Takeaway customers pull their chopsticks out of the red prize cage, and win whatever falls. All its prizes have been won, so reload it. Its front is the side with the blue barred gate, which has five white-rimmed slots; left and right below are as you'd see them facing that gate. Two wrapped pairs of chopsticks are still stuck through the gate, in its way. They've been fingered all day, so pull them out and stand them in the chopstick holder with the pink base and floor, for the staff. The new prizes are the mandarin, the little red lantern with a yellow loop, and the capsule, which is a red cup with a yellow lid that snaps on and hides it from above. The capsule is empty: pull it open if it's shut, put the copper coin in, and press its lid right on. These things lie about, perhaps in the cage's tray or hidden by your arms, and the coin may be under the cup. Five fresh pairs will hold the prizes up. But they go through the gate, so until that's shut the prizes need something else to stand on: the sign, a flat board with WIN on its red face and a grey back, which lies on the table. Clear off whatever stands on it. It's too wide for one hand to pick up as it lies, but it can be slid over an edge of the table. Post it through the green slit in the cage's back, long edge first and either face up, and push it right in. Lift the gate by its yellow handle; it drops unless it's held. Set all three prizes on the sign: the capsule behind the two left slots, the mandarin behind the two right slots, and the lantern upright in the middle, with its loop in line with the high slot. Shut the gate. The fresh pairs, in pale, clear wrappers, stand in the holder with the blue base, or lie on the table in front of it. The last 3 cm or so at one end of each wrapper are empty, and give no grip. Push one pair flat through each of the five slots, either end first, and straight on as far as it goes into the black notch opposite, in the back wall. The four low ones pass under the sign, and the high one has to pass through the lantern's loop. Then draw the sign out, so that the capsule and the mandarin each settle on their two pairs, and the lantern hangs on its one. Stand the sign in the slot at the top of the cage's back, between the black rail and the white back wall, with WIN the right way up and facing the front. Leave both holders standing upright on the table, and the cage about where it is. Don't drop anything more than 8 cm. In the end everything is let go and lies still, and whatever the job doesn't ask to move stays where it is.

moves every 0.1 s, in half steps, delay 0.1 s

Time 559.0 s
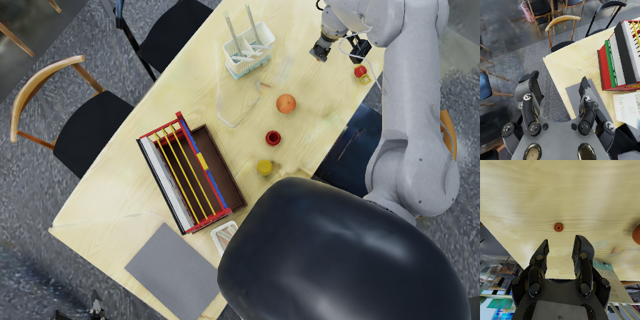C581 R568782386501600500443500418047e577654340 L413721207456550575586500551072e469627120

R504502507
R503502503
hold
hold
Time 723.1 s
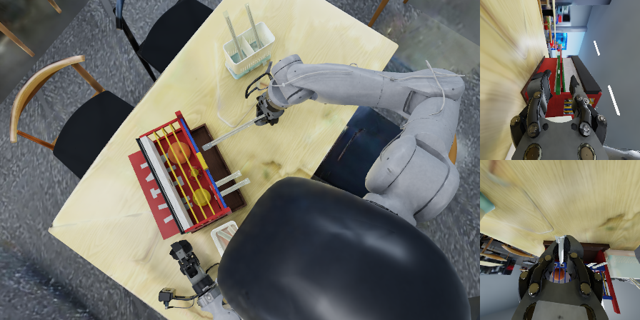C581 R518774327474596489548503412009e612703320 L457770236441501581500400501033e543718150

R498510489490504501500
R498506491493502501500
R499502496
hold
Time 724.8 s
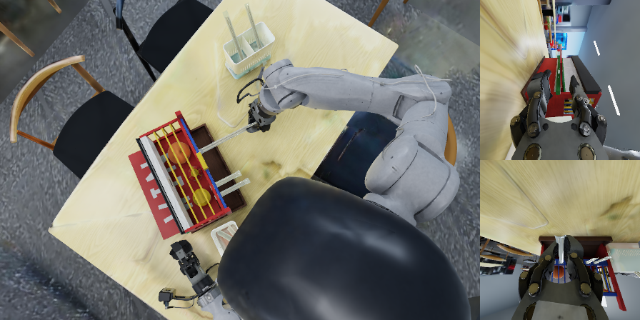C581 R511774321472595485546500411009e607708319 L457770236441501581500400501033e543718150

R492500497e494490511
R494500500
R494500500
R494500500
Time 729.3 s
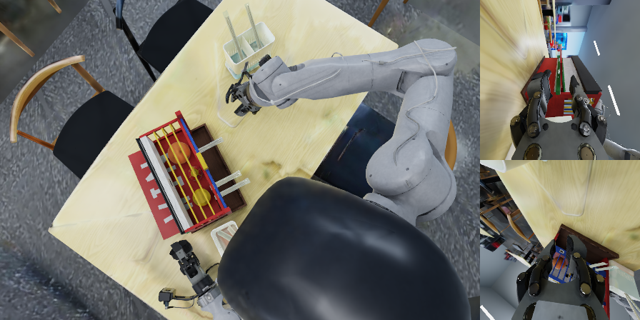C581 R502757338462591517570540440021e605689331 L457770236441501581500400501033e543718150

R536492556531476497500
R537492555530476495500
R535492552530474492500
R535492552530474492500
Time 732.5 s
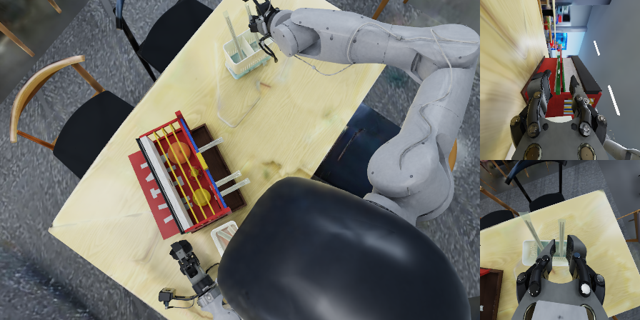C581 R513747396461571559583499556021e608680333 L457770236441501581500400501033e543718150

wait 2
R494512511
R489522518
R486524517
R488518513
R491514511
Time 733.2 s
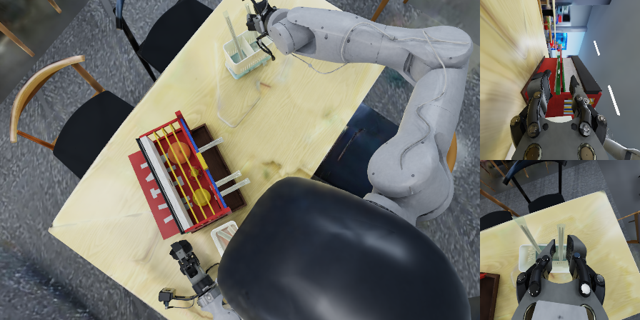C581 R511751400461570559583499556021e605683333 L457770236441501581500400501033e543718150

R492512509
R494510508
R495510507
R495510507
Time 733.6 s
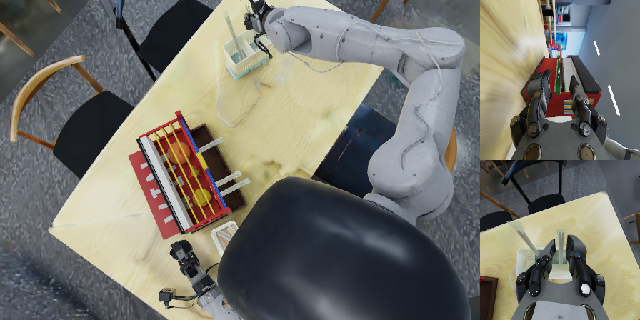C581 R510753401461571559583499556021e603685334 L457770236441501581500400501033e543718150

R495508507
R494506505
R497504503500500500495
R498502501500500500495
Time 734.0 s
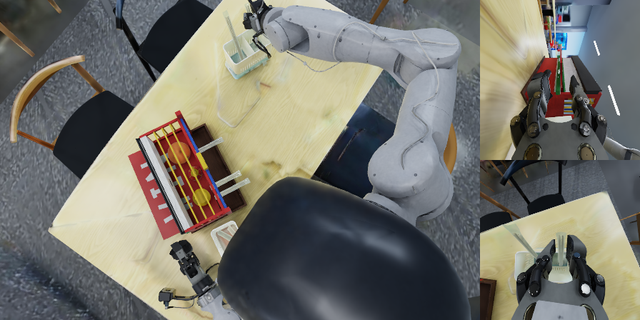C581 R509755402461571559583499556019e602686334 L457770236441501581500400501033e543718150

R500500500500500500491
R500500500500500500492
R500500500500500500493
R500500500500500500495
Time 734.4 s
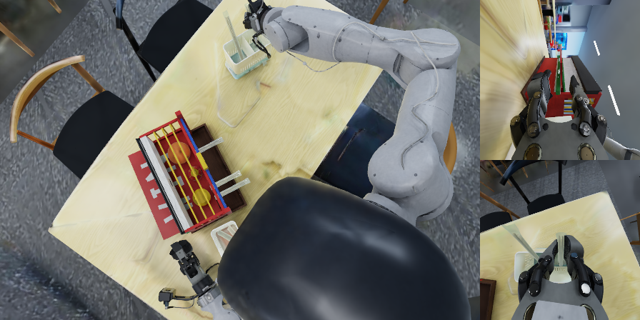C581 R509755402461571559583499556009e602686334 L457770236441501581500400501033e543718150

R500500500500500500495
R500500500500500500495
R500500500500500500495
R500500500500500500505
R500500500
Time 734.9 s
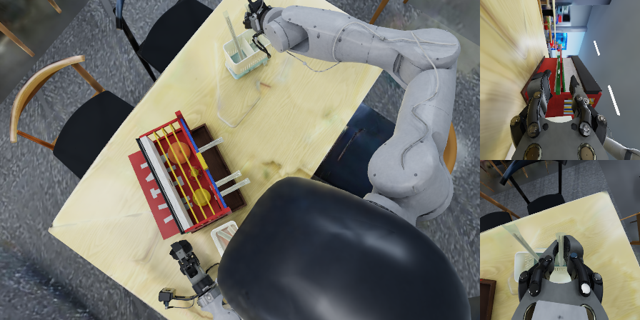C581 R509755402461571559583499556009e602686334 L457770236441501581500400501033e543718150

R500498500
R500498500
R497476503
R495452507
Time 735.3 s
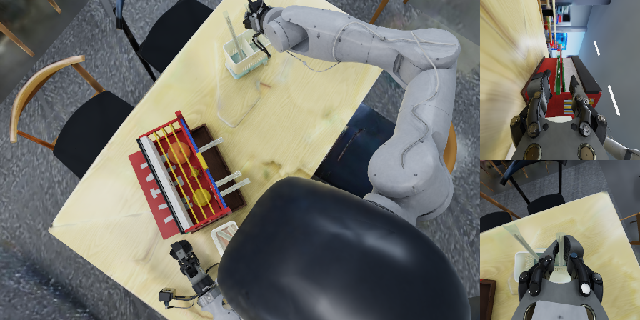C581 R509754402461571558582499557009e602685334 L457770236441501581500400501033e543718150

R490412516
R489386520
R486370523
R486370523
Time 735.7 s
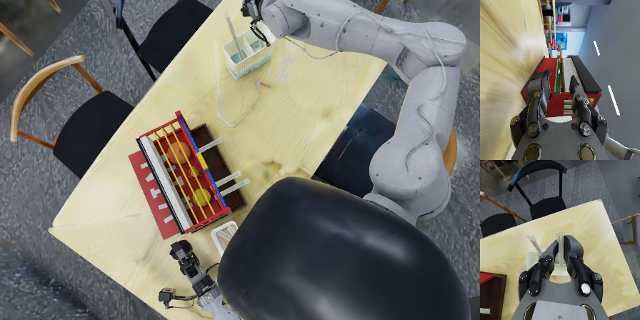C581 R507739404461572558582499557009e603681335 L457770236441501581500400501033e543718150

R506410495495510512500
R524446463487520522500
R542494445483522520500e557482480
R544512444484522519500e558476476
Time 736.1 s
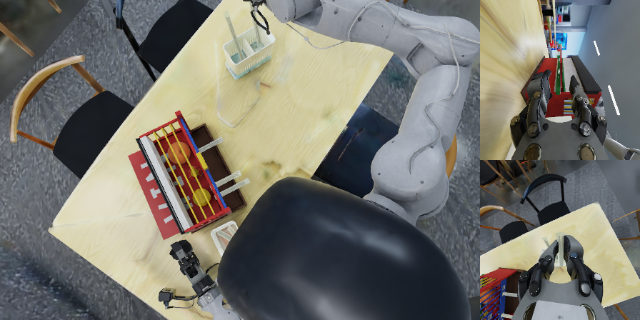C581 R509723400458571557587514547009e608675334 L457770236441501581500400501033e543718150

R536520459489514512500
R534522457488514510500
R536522447485520516500
R531520460489514509500
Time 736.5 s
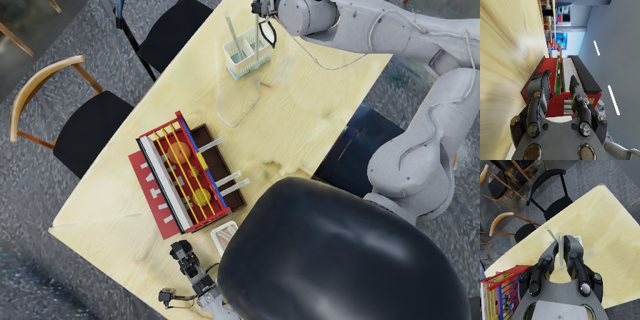C581 R515727389456571555590530533009e615670331 L457770236441501581500400501033e543718150

R528526459488516508500
R525534449482524513500
R518528460487516506500
R511532464485516505500
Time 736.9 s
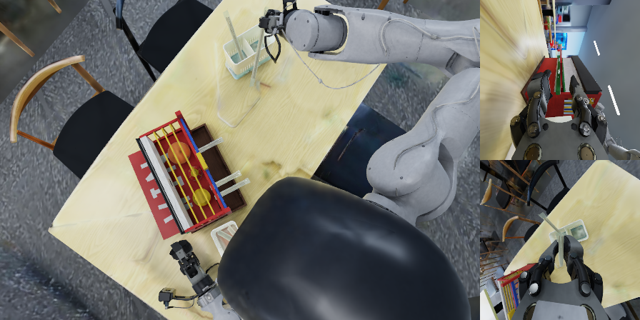C581 R519732381458573553591538518009e619666329 L457770236441501581500400501033e543718150

R509542455478524508500
R502558445474528507500
R494560447474528504500
R491538465483514502500
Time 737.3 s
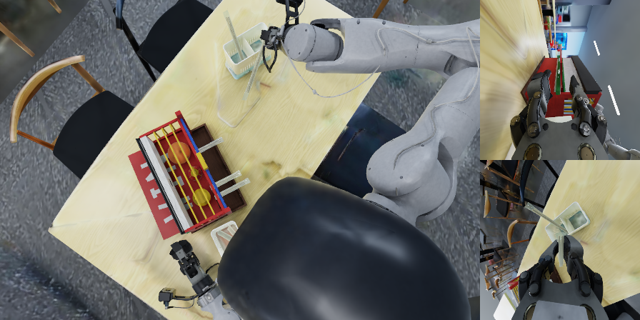C581 R520742373465580549590544493009e617669329 L457770236441501581500400501033e543718150

R488540468483514502500
R490552467480524501500
R488542468483516502500
R487544466482516500500
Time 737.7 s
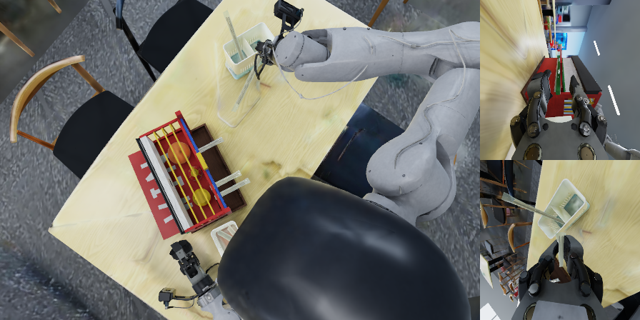C581 R518750367469585543587543478009e613676331 L457770236441501581500400501033e543718150

R487552466477524501500
R487540469483514502500
R489536469483516502500
R491542463476524503500
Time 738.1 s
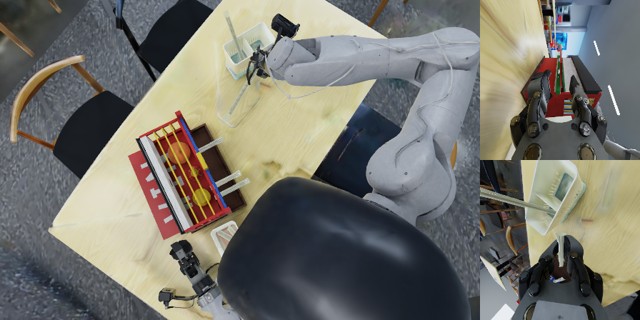C581 R516757362474589537583540460009e609682332 L457770236441501581500400501033e543718150

R488548450470526502500
R491542450470526502500
R492536448470526502500
R496532450470524502500
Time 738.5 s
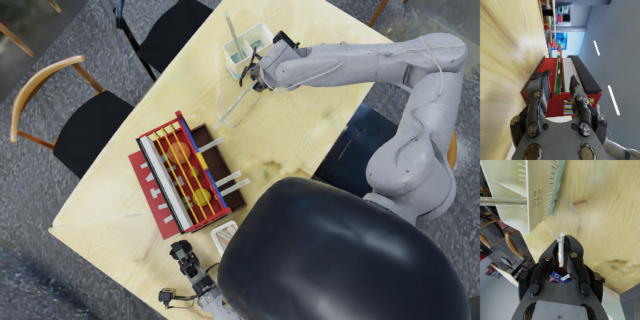C581 R515766352479595521572530437009e606687332 L457770236441501581500400501033e543718150

R496528450469524503500
R498524452469524503500
R499514472483514502500
R500512476484512500500
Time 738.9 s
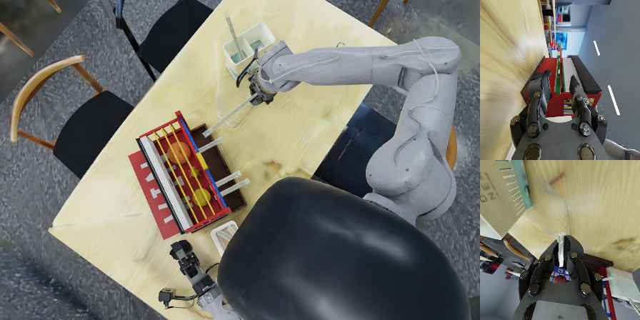C581 R514771343479598506561518423009e604690331 L457770236441501581500400501033e543718150

R501512470480516501500
R502514469480514501500
R501508483490508501500
R500506484493506501500
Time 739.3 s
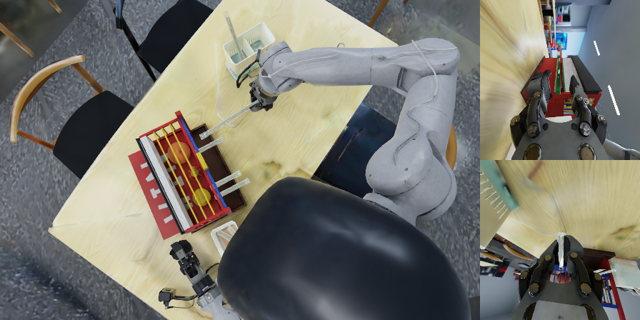C581 R515773338478598497554509416009e604691331 L457770236441501581500400501033e543718150

R498506483490508501500
R500508482489508502500
R499506487491506502500
R501504489493506501500
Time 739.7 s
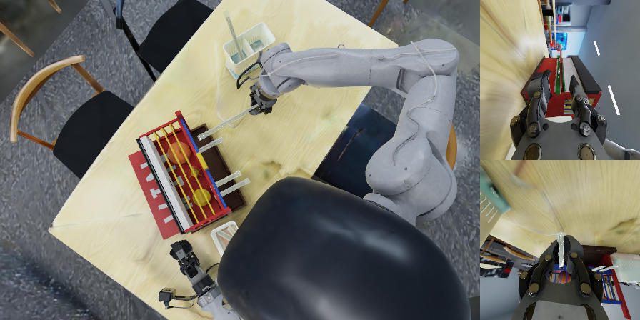C581 R514774335477597491550504413009e605691331 L457770236441501581500400501033e543718150

R501504489493506501500
R501504489493506501500
R501504492494504500500
R499502496
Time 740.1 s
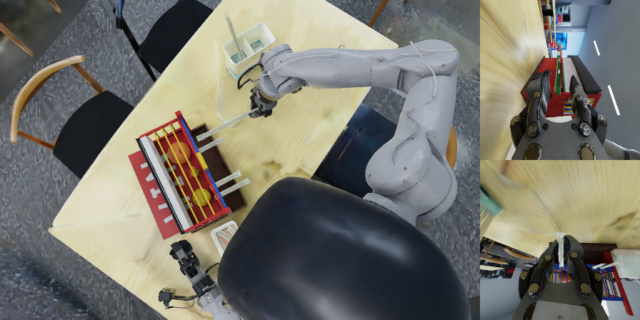C581 R514775333476596488546500411009e605691330 L457770236441501581500400501033e543718150

hold
hold
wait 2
R485496489500500497500
R474492483502500496500
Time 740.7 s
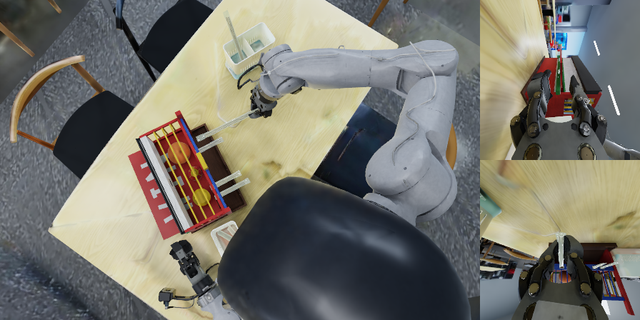C581 R514775333478597488546500411009e604692330 L457770236441501581500400501033e543718150

R471490482
R477494486
R482498489
R482500489
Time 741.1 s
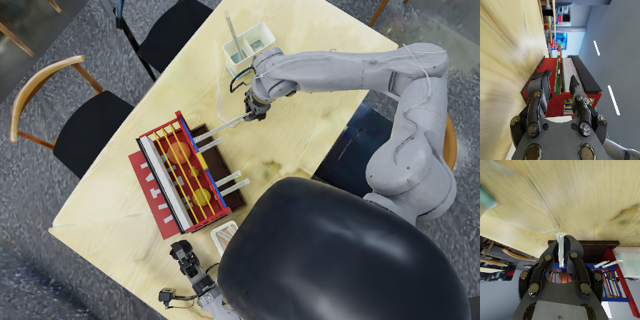C581 R509774330478597489546500411009e600695330 L457770236441501581500400501033e543718150

R485500492
R488500495
R490500495
R492500497
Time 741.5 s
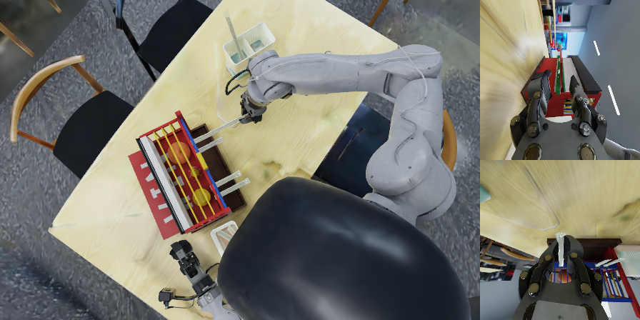C581 R507774328478597488546500411009e599696330 L457770236441501581500400501033e543718150

R492500497
R493500498
R493500498
R493500498
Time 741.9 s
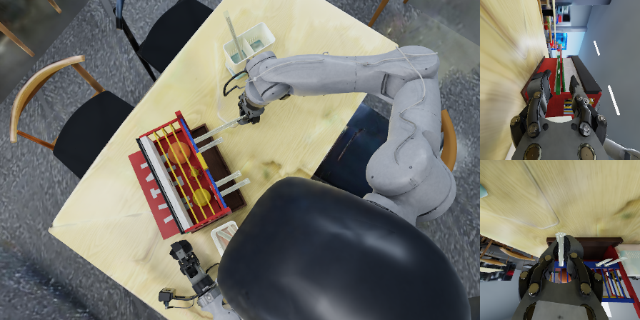C581 R506774328478597488546500411009e597697330 L457770236441501581500400501033e543718150

R492500497
R490498495
R492500497
R493500498
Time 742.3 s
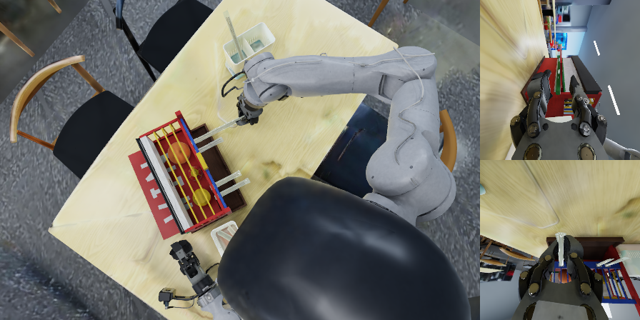C581 R505774327478597488546500411009e596698330 L457770236441501581500400501033e543718150

hold
hold
hold
R485498492502500499509
R469498482
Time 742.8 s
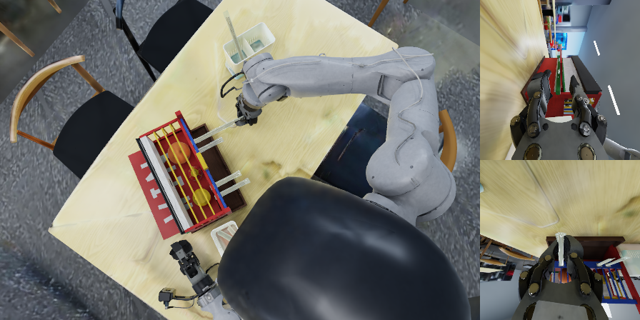C581 R504774327479597489546500411009e594700330 L457770236441501581500400501033e543718150

R447498469
R437500467
R430500462
R430500462
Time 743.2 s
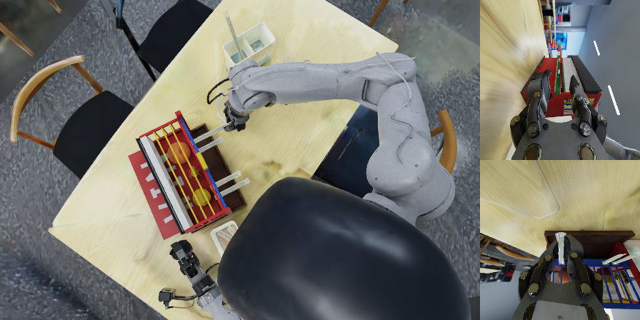C581 R493774321479597489546500411009e585704328 L457770236441501581500400501033e543718150

R437498464
R445498471e448502498
R459498477e460494503
R471498485
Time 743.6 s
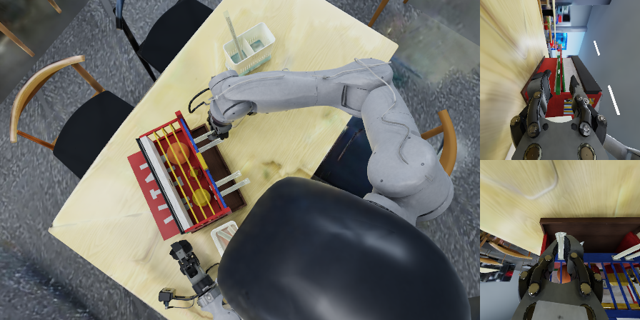C581 R483774316479597489546500411009e576707327 L457770236441501581500400501033e543718150

R475500487
R475500487
R485500492
R495500497e494490505
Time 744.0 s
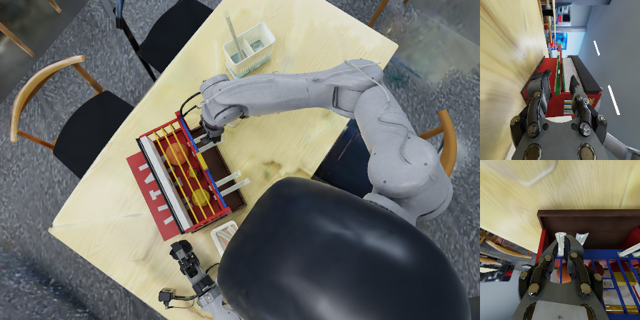C581 R479774314480597489546500411009e571706327 L457770236441501581500400501033e543718150

R497498497498500501514e499486508
R499498498498500501511
R503498503500500500507
hold
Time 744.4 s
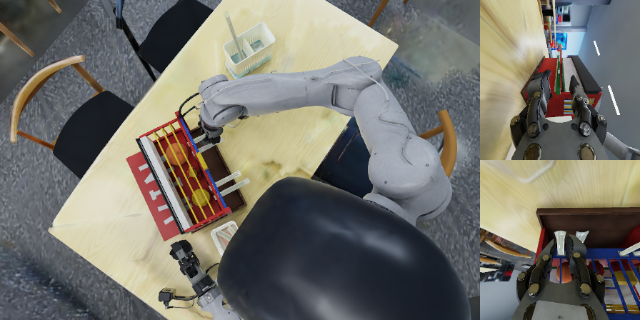C581 R478774313479597489546500411020e571705328 L457770236441501581500400501033e543718150

R517474507
R530448513
R547434539508494503500
R560436554514486507500e570440535
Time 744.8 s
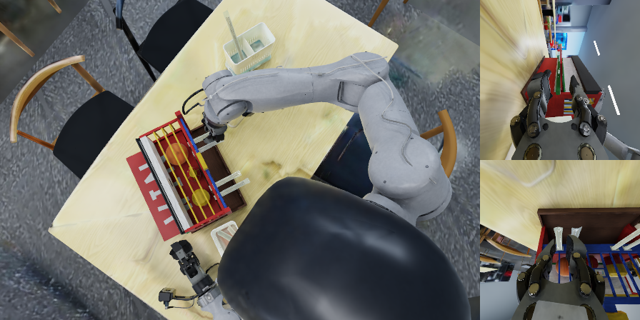C581 R482768315479597489547500412020e575702330 L457770236441501581500400501033e543718150

R557456556519478507500e567442529
R544472557523474509500
R536482548525472510500
R536486548526472509500
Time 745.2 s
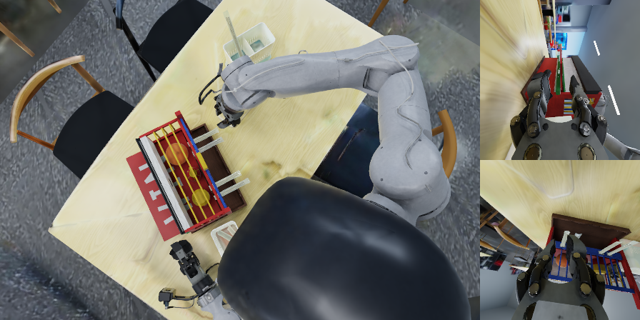C581 R491759325473596498560515422020e587693334 L457770236441501581500400501033e543718150

R539488545525472507500
R539488545523472509500
R538488547523472509500
R541488547524474506500
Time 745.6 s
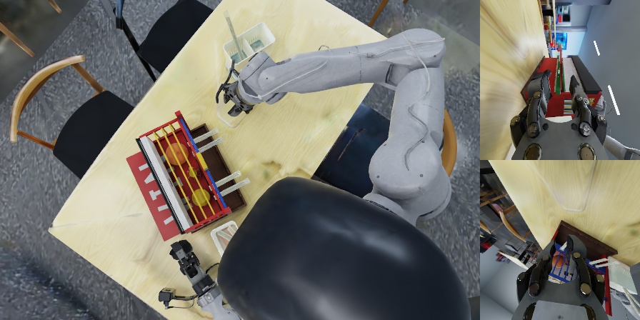C581 R497756335464593510574535443020e598686334 L457770236441501581500400501033e543718150

R538486547524474506500
R538486547525472507500
R538488549524472506500
R539490551522472504500
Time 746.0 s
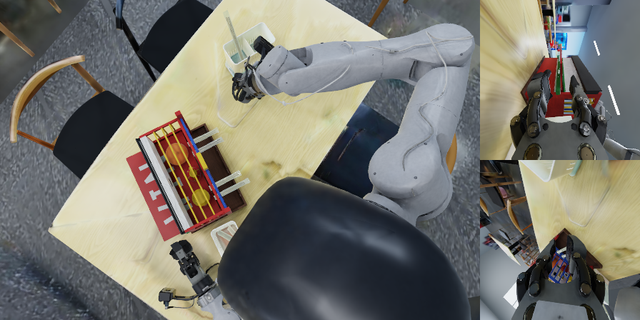C581 R503753344455588518581548467020e608679333 L457770236441501581500400501033e543718150

R534490558524474503500
R534492563525474502500
R528494569524474500500
R526494573526474499500
